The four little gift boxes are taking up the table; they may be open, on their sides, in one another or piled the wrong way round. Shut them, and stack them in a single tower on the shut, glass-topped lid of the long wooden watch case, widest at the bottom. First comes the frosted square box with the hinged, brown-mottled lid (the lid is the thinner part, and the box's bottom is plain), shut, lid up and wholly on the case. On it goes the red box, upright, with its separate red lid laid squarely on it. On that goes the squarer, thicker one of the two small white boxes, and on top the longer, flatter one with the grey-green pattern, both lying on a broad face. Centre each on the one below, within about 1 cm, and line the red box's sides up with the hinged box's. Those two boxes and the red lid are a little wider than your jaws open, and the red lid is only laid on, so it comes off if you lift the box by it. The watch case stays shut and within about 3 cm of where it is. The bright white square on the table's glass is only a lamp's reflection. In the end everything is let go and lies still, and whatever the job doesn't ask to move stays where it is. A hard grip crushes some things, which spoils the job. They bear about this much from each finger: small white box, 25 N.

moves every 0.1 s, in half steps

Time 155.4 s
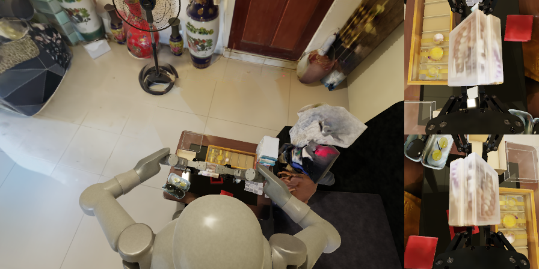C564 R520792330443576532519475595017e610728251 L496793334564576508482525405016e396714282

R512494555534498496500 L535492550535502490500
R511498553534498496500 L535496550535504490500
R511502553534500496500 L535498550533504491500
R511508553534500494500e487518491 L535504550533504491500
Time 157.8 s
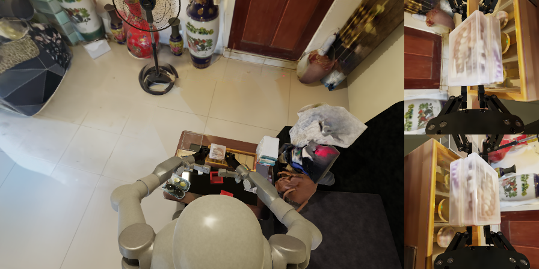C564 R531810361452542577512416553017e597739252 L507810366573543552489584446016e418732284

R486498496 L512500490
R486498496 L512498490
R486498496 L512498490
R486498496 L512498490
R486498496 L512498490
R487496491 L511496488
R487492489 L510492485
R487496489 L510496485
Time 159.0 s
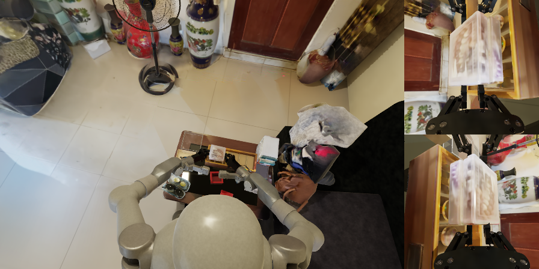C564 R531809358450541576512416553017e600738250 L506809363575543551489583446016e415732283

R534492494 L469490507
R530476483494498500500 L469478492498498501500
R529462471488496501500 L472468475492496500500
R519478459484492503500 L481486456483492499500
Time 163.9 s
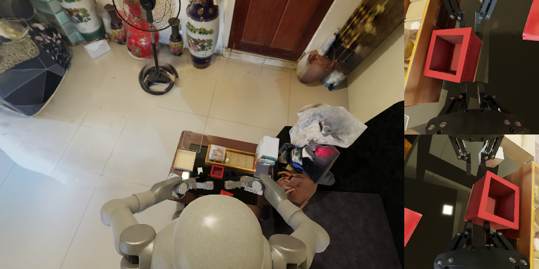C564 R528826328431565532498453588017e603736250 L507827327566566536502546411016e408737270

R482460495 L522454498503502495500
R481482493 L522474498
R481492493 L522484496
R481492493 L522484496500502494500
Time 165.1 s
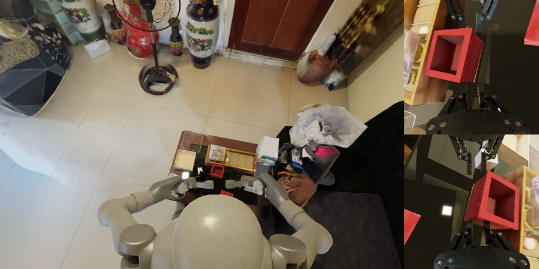C564 R529823328431564532498453588017e604735249 L507824327566565536503546411016e406736270

R481502491 L521496494
R480512487 L520506490
R478520481 L518516484
R478522473 L519518478
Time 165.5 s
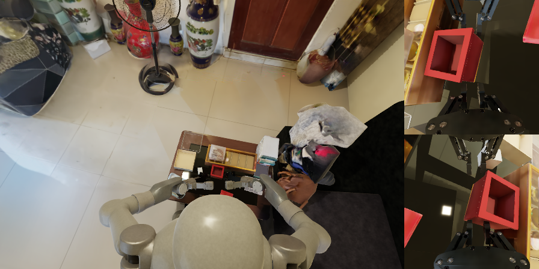C564 R529826327431564533498453588017e603736249 L507827327567565537504547412016e407737270

R476518467 L516514470
R475514464 L515508466
R475508464 L515502466
R475502465 L516498468
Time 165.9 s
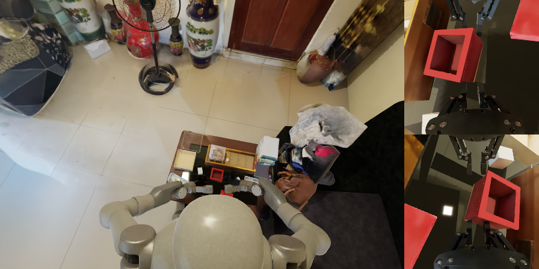C564 R528830323431564533498453588017e603737247 L506830322566565537504547412016e407738268

R477498471 L520492476
R479496477 L519492480
R493494483 L503492482
R509494489 L487492485
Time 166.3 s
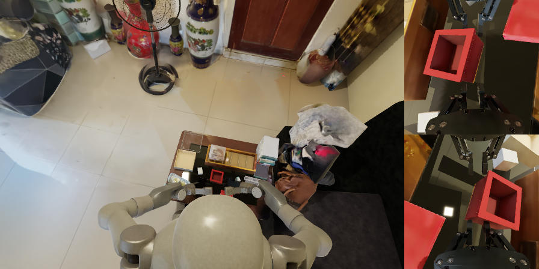C564 R527829320429563532497453588017e604736246 L506830320568564536504547412016e406738267

R521494494 L479492492
R530498497 L474496497
R523498508499512498500 L487498518501512502500
R513498517499522498500 L500498535500522500500
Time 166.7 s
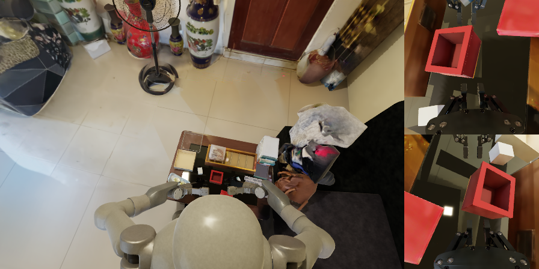C564 R531829321431563535502453588017e606735245 L503829320571564531498546411016e404736267

R503496512500520500500 L502494549504520501500
R503498503500510500500 L501498531502510501500
R503500503500510500500 L502500522501510502500
R504500507500512500500 L502500520500512500500
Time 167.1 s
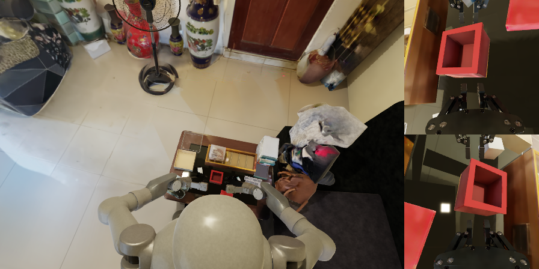C564 R532828323435563542510453588017e606735243 L503828326573563524489546412016e407735272

R504498505501510502500 L501498527502510499500
R504498505501508502500 L499502519502508501500
R503500503500508500500 L501500516501508502500
R501500504500508500500 L502500514501508502500
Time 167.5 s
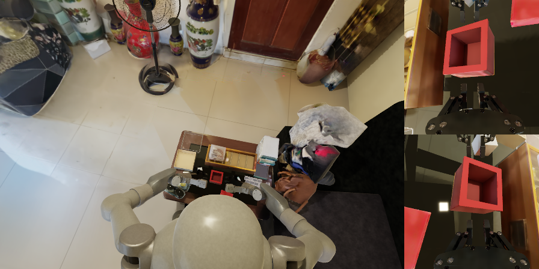C564 R533828325437563545516453587017e606736241 L503828329575563520484547413016e409734275

R501498502500506500500 L503500516502506499500
R501498504500506500500 L502502514500506500500
L499502511
L500500506
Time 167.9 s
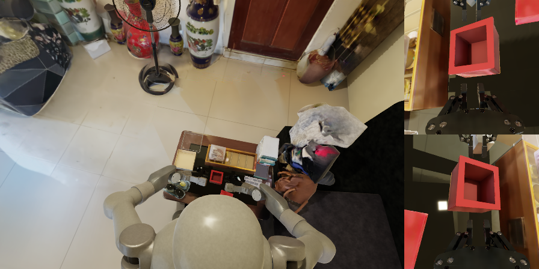C564 R533828325439563547518453586017e606736241 L504828332575563518482547414016e412734277

hold
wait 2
R488506501 L512506497
R477510500 L521510492
R473508501 L524508491
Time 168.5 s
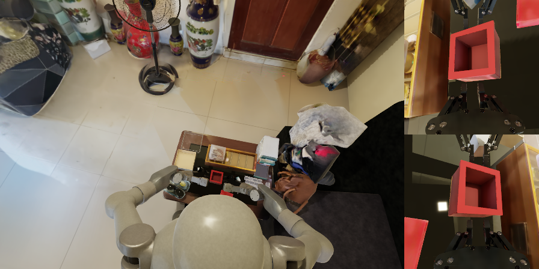C564 R530829325439563548519453586017e604737241 L506829331575563518481547414016e413735278

R478506502 L521508492
R483502505 L517504495
R483500505 L517502493
R484496503 L516500491
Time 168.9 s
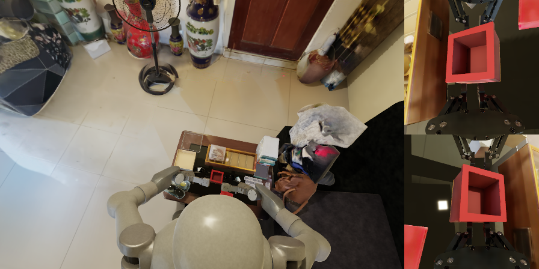C564 R528830326440564548519453586017e603738242 L508830331574564519482547414016e414735278

R485496500 L516498489
R485486500 L514490490
R485476500 L514480490
R487458499 L514460490
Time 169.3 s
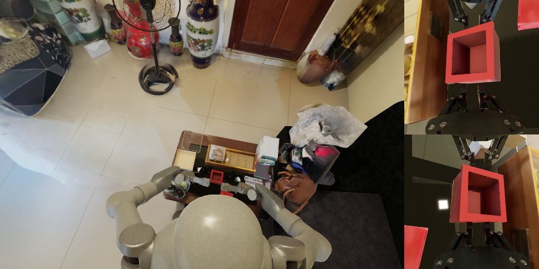C564 R528828326440565547518454587017e604738242 L507828331574565519482546413016e413735278

R488444501 L516444491
R488458501 L517460493
R488480501 L517480493
R487490499 L516492489
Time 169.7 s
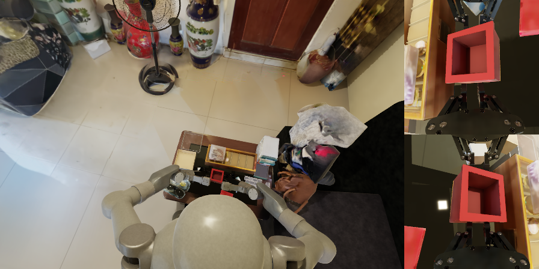C564 R528823326440564548518453586017e607735241 L508823331574565519482547413016e409732278

R487492499 L516492491
R487492499 L516492491
R487492499 L516492491
R487492499 L516492491
R487492499 L516492491
R488458508 L516458497
R488426516 L516426506
R489400526 L518398518503504495500
R489390528 L518390518503504495500
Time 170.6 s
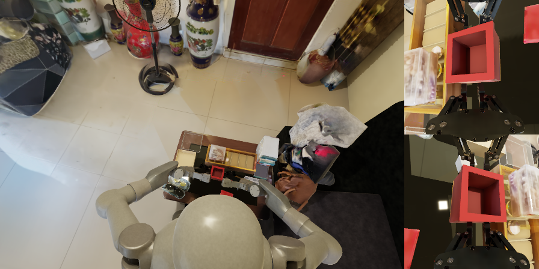C564 R528811328440565547519454587017e610732241 L508810334574565519481546413016e405728279

R491390540 L517392530
R490396551 L518396541
R490426565 L518426555
R490452574 L518454563
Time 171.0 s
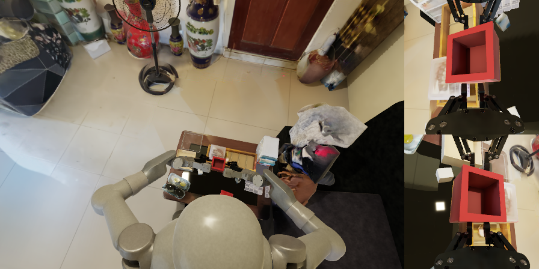C564 R528796339440565547518454587017e612728245 L508795344574565519481547414016e404722283

R490468567e473516535 L517472558
R491474569e469518538 L517478560e538506522
R488484568 L517486560e542508523
R489486563 L517488553
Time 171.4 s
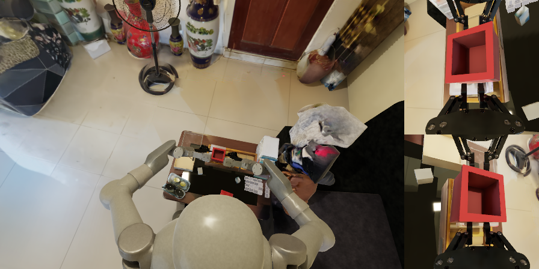C564 R529793352440564547519454587017e607731253 L508793357574564519481547414016e411723288

R490486545 L516490535
R489496532 L517500522
R488508524 L517510516
R487510520 L515512510
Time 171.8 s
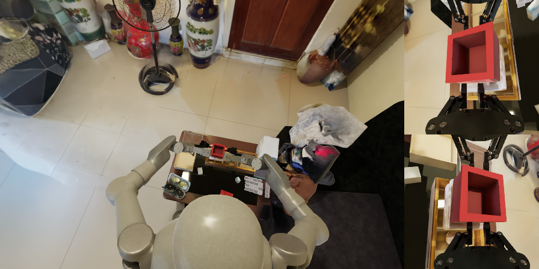C564 R529795358440564548519453586017e603732257 L508794363574564519482547414016e416723290

R488506516 L516510506
R487504514 L516508504
R489502512 L515506502
R487502506 L516506497
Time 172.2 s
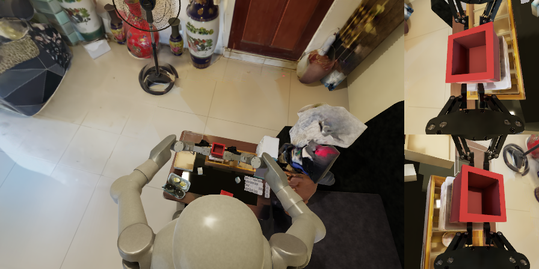C564 R529797360440564548519454586017e601733259 L509797365574564519482547414016e419723292

R486502502 L515508494
R486504502 L514508492
R487502499 L514506492
R487498499 L516502489
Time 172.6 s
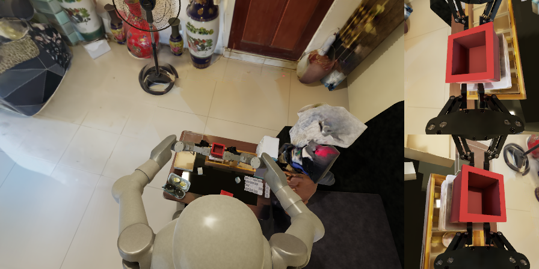C564 R529799361440564548519453586017e600733260 L509798366574564519482547414016e421724292

R487494499 L516500489
R487494499 L514498490
R487494499 L514498490
R487494499 L516498489
R487494499 L516498489
R487494499 L514498490
R487494499 L514498490
R497494497 L506498492
R505494496 L496498495
R515492494 L487498498
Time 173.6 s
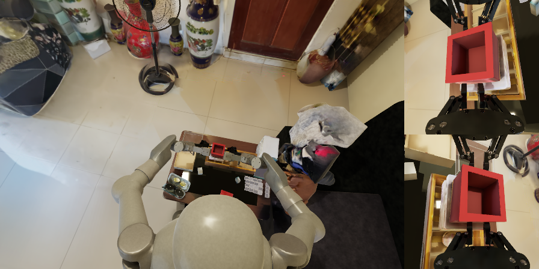C564 R529798360439563548519453586017e601733259 L508798365575563518481547414016e420724291

R523492493 L476498503
R534486474498502499500 L469478486497498503500
R536478452496502499500 L466456470495498504500
R525486466 L481464478
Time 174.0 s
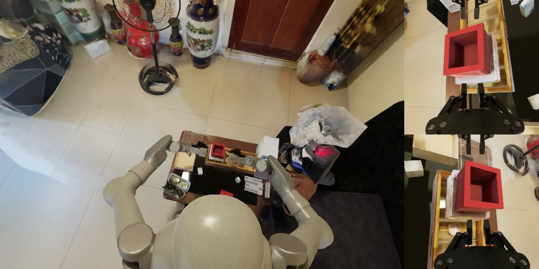C564 R535795355439564547519454587017e607730254 L503794361574565517481545413016e413722289

R518510460494502500495 L493492467499502502484
R513524442492504500495 L502508441495504504484
R519534430489504499494 L499514425491504505492
R513524451491502498495 L498512449495502504500
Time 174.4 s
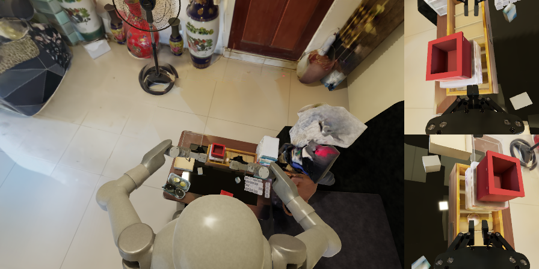C564 R537798345440566545521459588011e611729248 L503794352573567513478541412000e407721286

R511522453493502498495 L505518451495502504500
R513526442494504500495 L510528441493502506500
R516536431489504499495 L515534429491504505500
R511526451491504498500 L509524452495502504500
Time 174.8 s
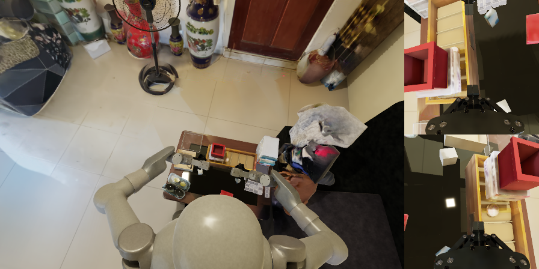C564 R539803334441569543524464590000e614727241 L505799340571570509475536410000e405723283

R509524452493504498500e508498469 L510528455495502504500
R512530440492504500500 L516534447493502504500
R515536429490504501506 L521540436491504505500e508526483
R511524451493502498500 L516526454495504504500e506522486
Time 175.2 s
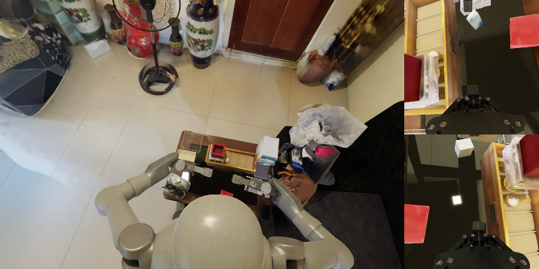C564 R541808324443571542527468591000e616726235 L507805332569572505473532409000e405725282

R509524452493502498500 L518526455494502502500
R512528440492504500500 L521532448493502504500
R514538427489504499500 L524540437491504505500
R510526449491502498500 L516526456495502504500
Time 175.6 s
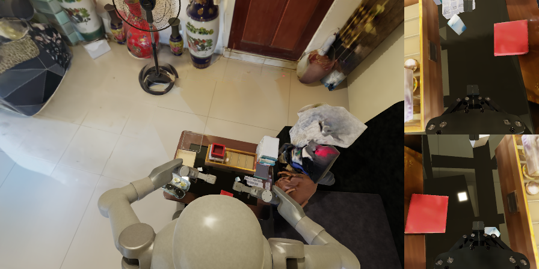C564 R543813314444573540529472592000e618724230 L511811322567574501471527408000e407729280

R508524448492502500500 L516528456495502504500
R511528443492502500500 L518532447495504504500
R513532436491502498500 L519536443493504504500
R510524449493502498500 L516528454495502504500
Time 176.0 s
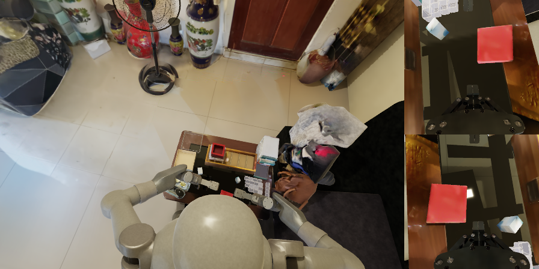C564 R545819303445575537531477592000e619721226 L514818312565576496469522408000e410732278

R506520457494502500500 L515522465496502501500
R505516465494502500500 L510518470496502501500
R506514469 L507516475
R505512476 L505514480497500503500
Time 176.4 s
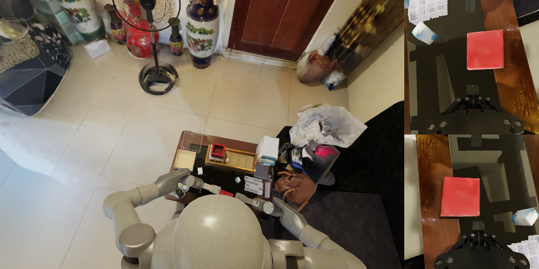C564 R546821297446576535532480593000e620720224 L516821307564577494468520408000e411734277

R504510478496500501500e498502486 L505512482
R503508482 L506510486
R502508487 L502510487
R502508487498502499500 L501510489499502502500
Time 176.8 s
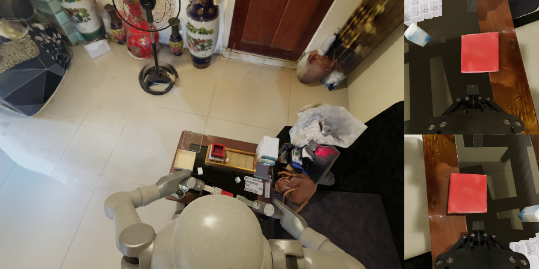C564 R547823293446577534533482593000e620720223 L517822304563577493467519407000e412735277

R504508486 L503510489
R501504487 L504508491
R502504491 L500504494
R501502496 L499504496
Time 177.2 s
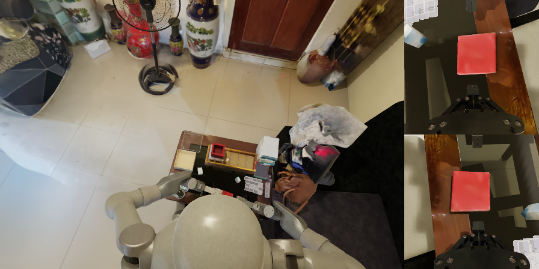C564 R547824292446577534533482593000e620720222 L517823303563578492466518408000e413735277

hold
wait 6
R496516501 L503516497
R492532502 L507532496
R487538504 L508540491
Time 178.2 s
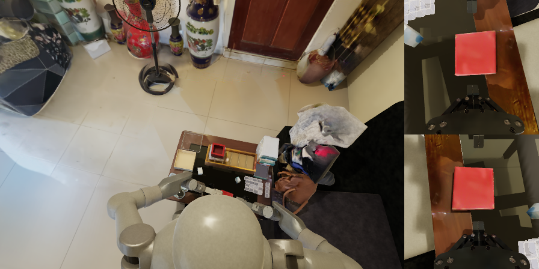C564 R547827291447577534533482593000e618722222 L518827302563578493466518408000e414736277

R485536506 L510540493
R487528506 L510532493
R487520506 L511524495
R487514506 L510516497
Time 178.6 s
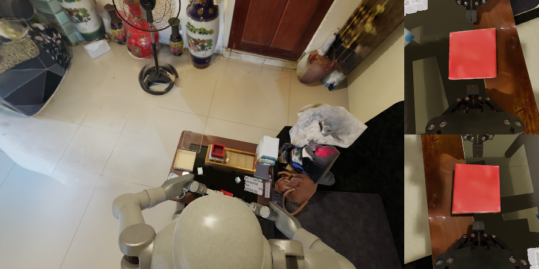C564 R545834292447577534533482593000e615728223 L520833301563578492466518408000e419739276

R485512506 L510512497
R486506508 L511508495
R483502507 L513506494
R483500507 L515504494
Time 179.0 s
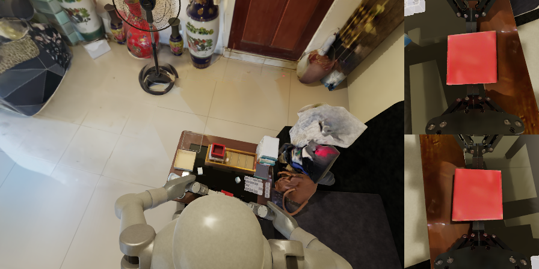C564 R542835293446577534533482593000e613730224 L522835300563578492466518408000e421740276

R481500507 L515502496
R488498508 L510500497
R489498505 L509496495
R500500500500500500500 L500500500
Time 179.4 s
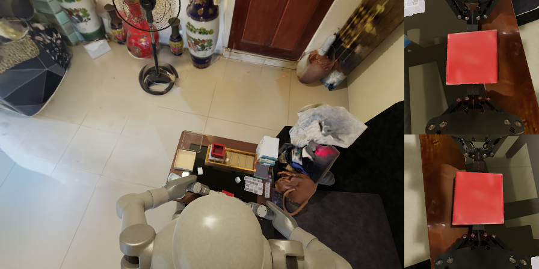C564 R542835293447578534533482593000e613730224 L523836300562578493467518407000e422741276

R500500500
hold
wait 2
L504500499
R499496502 L508498498
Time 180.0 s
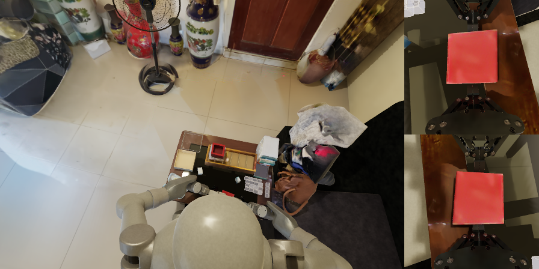C564 R543835293447578533533482593000e613730224 L523836300563578493466518408000e422741276

R499496502 L509498495
R499498502 L509498495
R495496504 L511496495
R493496504 L513496494
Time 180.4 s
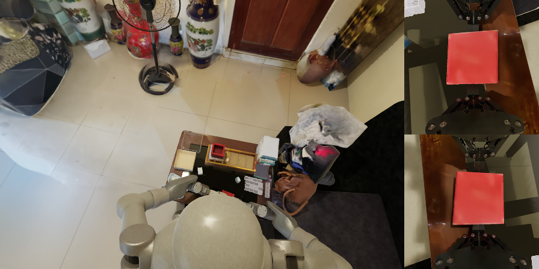C564 R543836293447578533533482593000e613730224 L524836300562578493467518407000e423741276

R491494505 L515494494
R489494505 L516492491
R488490503 L514490492
R488488503 L514486492
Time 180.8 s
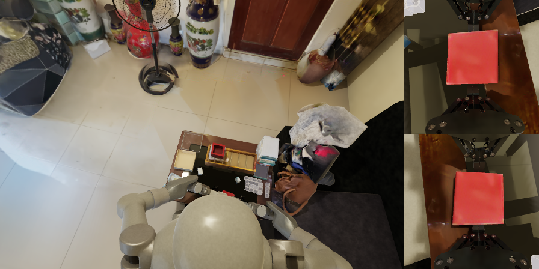C564 R543835293448579533533482593000e613729224 L524836300561579493467518407000e423741276

R488480503 L514480492
R490474503 L517472493
R490462503 L517458493
R490452503 L517446493
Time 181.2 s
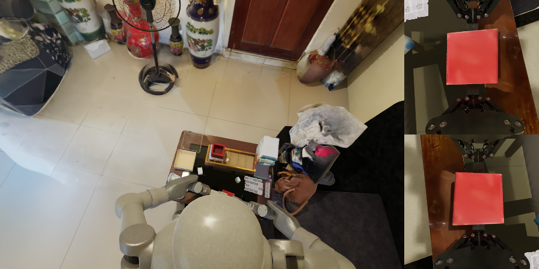C564 R543830293448579533533482593000e615727223 L524831300561579493467518407000e421740276

R490466503 L517460493
R490484501 L516478491
R489492499 L516486489
R490492501 L516488491
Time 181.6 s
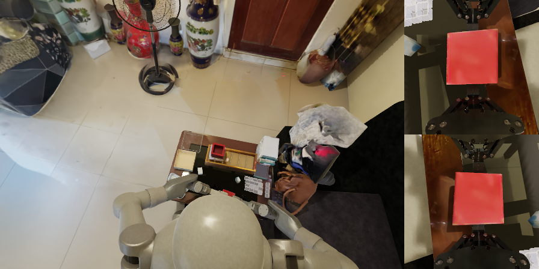C564 R543828293448579533533482593000e617725223 L524829300561579494467518407000e419738277

R490494501 L516488491
R490494501 L516488491
R490494501 L516488491
R490494501 L516488491
R485468521 L512464511499500498500
R481444541501496502500 L506438529
R477422565503494503500 L504416551501498496500
R477414571503494503500 L502410558500496494500
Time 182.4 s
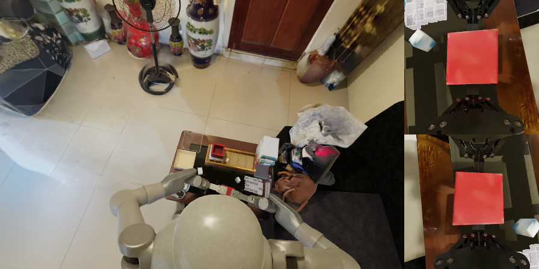C564 R541818300448579531531484594000e617724227 L522819307560580494469516406000e416735280

R477410573505494503500 L503408560502496493500
R477410571505494503500 L502408558
R476410569503494503500 L501408556501498496500
R475410572503494503500 L500408558
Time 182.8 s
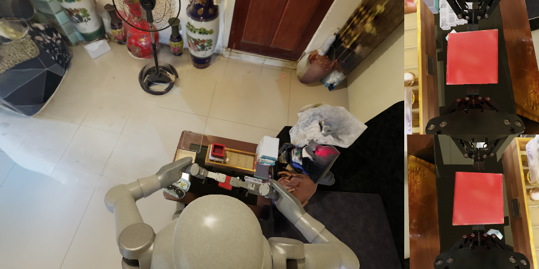C564 R539803313447579529528484595000e618723234 L519803320561579496472517405000e413728284

R474416576505494503500 L499412563503498497500
R473418579505494503500 L498416567503496497500
R472436577503496503500 L498434565
R473450574503496503500e470522554 L499450563501498496500
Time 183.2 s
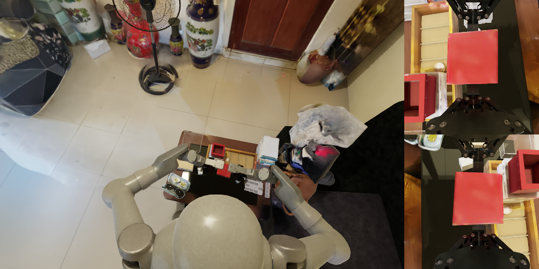C564 R536791326446579529525483595000e615725242 L516791332561579499475518405000e412723288

R475464564 L501462554e517492514
R475472565503496503500 L501470556501500498500
R474478570502494501500 L501476560501498496500
R476482567 L501480556
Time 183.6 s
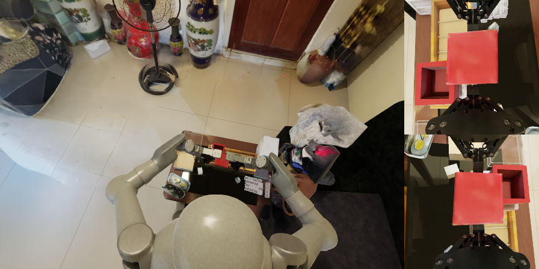C564 R533786341445579527523483596000e609728254 L513787346561579500478518404000e416720292

R475484565 L501482556501498498500
R476490561501496504500 L502486551
R478490552501494504500 L504488544
R481492541 L506488534
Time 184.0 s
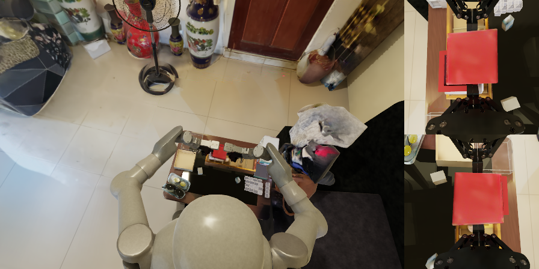C564 R530785352444578526521483596000e603728263 L510786357561579502479518404000e421718295

R484492523 L511490516
R486500517 L512496511499500496500
R486506517 L513502511
R486506517 L511502509
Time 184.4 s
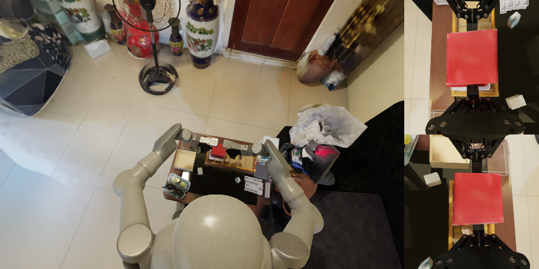C564 R529786357444578527521483596000e600728267 L509787361561579502480518404000e423718296

R487504512 L512500507
R488504510 L514498504
R488504510 L514498504
R488504510 L514500504
